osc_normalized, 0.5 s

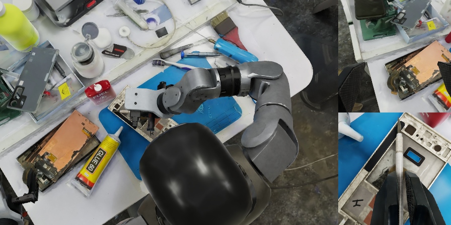R 231 -7 22, 32 48 -82, 81 -58 -2, 7. L 233 285 174, 76 -28 -59, -34 -94 2, 82. Camera 36 41 1007, 15 -10 -98, -55 -83 0

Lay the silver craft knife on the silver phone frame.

[-0.001, 0.002, -0.005, 0.000, 0.008, 0.002, 0.36, 0.000, 0.000, 0.000, 0.000, 0.000, 0.000, -1.00]
